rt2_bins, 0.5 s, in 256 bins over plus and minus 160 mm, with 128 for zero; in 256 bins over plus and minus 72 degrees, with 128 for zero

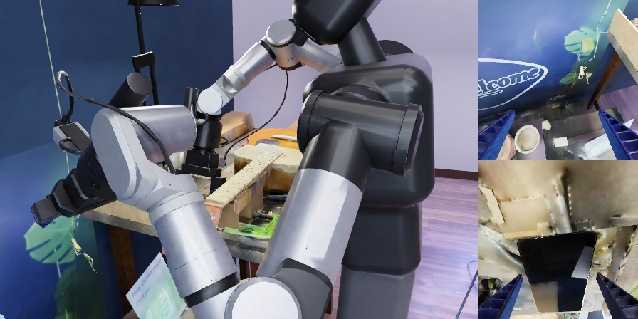R 431 -83 16, 1 24 -97, -100 9 1, 88. L 437 327 185, 77 -19 -61, -26 -97 -2, 103. Camera -76 765 502, 38 -86 -34, -91 -41 0

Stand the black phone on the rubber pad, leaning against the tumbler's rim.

0 128 127 127 128 128 128 130 128 128 128 128 128 128 0
